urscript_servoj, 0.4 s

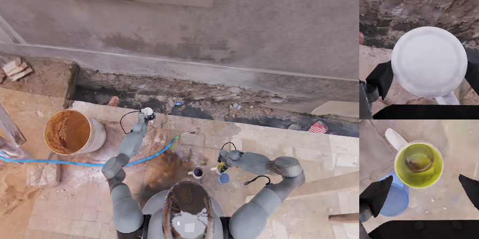R joints 16 41 -102 89 76 -36 2, 349 -300 122, 0 1 -100, 77 -64 0, 92. L joints 13 -62 32 -42 -70 14 -10, 747 300 186, 73 -2 -68, 0 -100 3, 84. Camera 75 22 1609, 40 1 -92, 3 -100 0
servoj([0.2799, 0.7118, -1.7844, 1.5612, 1.3296, -0.6327, 0.0333]) # right
rq_move(1) # right
servoj([0.2299, -1.0899, 0.5664, -0.7360, -1.2275, 0.2457, -0.1826]) # left
rq_move(24) # left

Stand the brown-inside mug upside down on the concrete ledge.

servoj([0.2239, 0.7970, -1.8193, 1.4779, 1.3822, -0.5600, 0.0591]) # right
rq_move(0) # right
servoj([0.2279, -1.1439, 0.5778, -0.6247, -1.2100, 0.2008, -0.1307]) # left
rq_move(136) # left
